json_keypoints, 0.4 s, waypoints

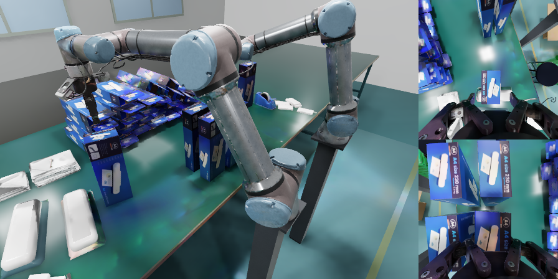R 529 -5 348, -1 0 -100, 100 -7 -1, 73. L 660 589 436, -1 0 -100, -95 33 1, 87. Camera -199 900 874, 55 -63 -56, -75 -66 0
{"right": {"points": [529.7, -4.6, 468.2, 482.9, -1.8, 348.5, 575.3, -8.2, 348.0]}, "left": {"points": [661.6, 589.8, 555.9, 609.8, 606.8, 436.3, 711.2, 572.0, 435.5]}}

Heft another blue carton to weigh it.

{"right": {"points": [529.6, -4.6, 479.5, 483.5, -1.8, 359.6, 575.1, -7.9, 359.4]}, "left": {"points": [661.4, 589.8, 557.4, 609.6, 606.9, 437.8, 711.3, 571.9, 437.1]}}
